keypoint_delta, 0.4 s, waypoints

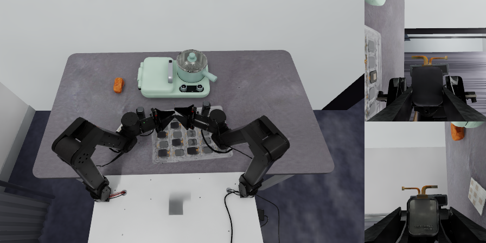R -11 747 447, -92 2 40, 1 100 -3, 55. L -31 744 437, 90 1 44, 1 -100 1, 34. Camera 916, 1 88 48, 100 -2 0

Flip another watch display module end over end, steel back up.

R500498500502492503500501506 L500500500500505499500492500
